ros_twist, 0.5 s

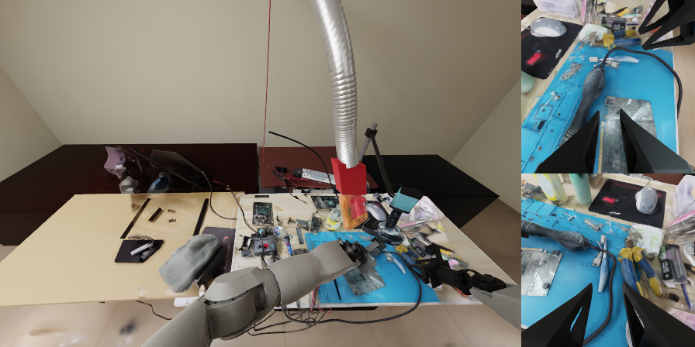R 467 -585 70, 67 21 -71, 31 -95 1, 46. L 497 -403 66, 21 -71 -67, -96 -29 2, 30. Base. Camera 152 63 812, 78 -2 -63, -2 -100 1

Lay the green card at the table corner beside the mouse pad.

right_twist: {linear: {x: -0.012, y: -0.013, z: -0.009}, angular: {x: 0.01, y: 0.01, z: 0.00}}
right_gripper: {position: 0.047}
left_twist: {linear: {x: 0.032, y: -0.060, z: -0.026}, angular: {x: -0.01, y: -0.04, z: -0.07}}
left_gripper: {position: 0.031}
cmd_vel: {linear: {x: 0.000, y: 0.000}, angular: {z: 0.000}}
